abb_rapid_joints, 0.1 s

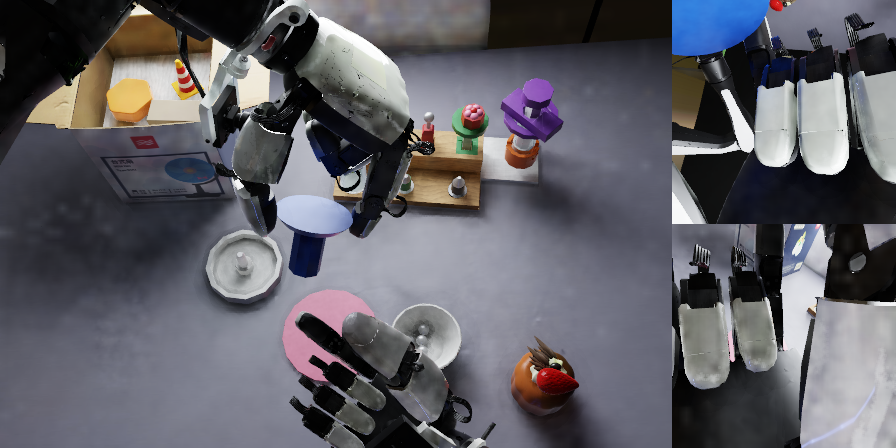R joints -58 -79 41 25 50 68, 323 39 192, 79 20 58, -32 -68 66, 38, tips 40 103 69, 43 40 74, 22 73 5, 37 71 -9, 48 71 -25. L joints -8 -88 103 135 -79 -71, 403 51 223, -88 5 -47, 14 -93 -35, 59, tips 43 -114 73, 43 -29 76, 22 -72 11, 34 -72 -3, 47 -70 -18. Camera 136 -7 712, 47 7 -88, 1 -100 -8
T_ROB_R: MoveAbsJ [-57.6,-78.9,41.2,24.7,50.3,67.5], vmax, fine, tool0;
T_ROB_R: g_MoveTo 37.7;
T_ROB_R: Set_thumb [39.5,102.6,68.7];
T_ROB_R: Set_index [43.0,40.2,73.9];
T_ROB_R: Set_middle [22.1,73.5,4.7];
T_ROB_R: Set_ring [36.7,71.4,-9.1];
T_ROB_R: Set_little [48.4,70.5,-25.3];
T_ROB_L: MoveAbsJ [-7.8,-88.4,102.7,134.6,-79.5,-70.8], vmax, fine, tool0;
T_ROB_L: g_MoveTo 58.6;
T_ROB_L: Set_thumb [42.7,-113.7,72.7];
T_ROB_L: Set_index [42.7,-29.2,76.4];
T_ROB_L: Set_middle [21.9,-72.3,10.9];
T_ROB_L: Set_ring [34.5,-71.7,-3.2];
T_ROB_L: Set_little [47.1,-70.1,-18.2];

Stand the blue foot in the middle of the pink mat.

T_ROB_R: MoveAbsJ [-57.4,-86.0,43.8,23.8,54.2,74.0], vmax, fine, tool0;
T_ROB_R: g_MoveTo 36.1;
T_ROB_R: Set_thumb [39.5,102.3,68.7];
T_ROB_R: Set_index [43.0,40.6,73.8];
T_ROB_R: Set_little [48.3,70.5,-25.4];
T_ROB_L: g_MoveTo 45.3;
T_ROB_L: Set_thumb [42.7,-113.9,72.7];
T_ROB_L: Set_ring [34.4,-71.7,-3.3];
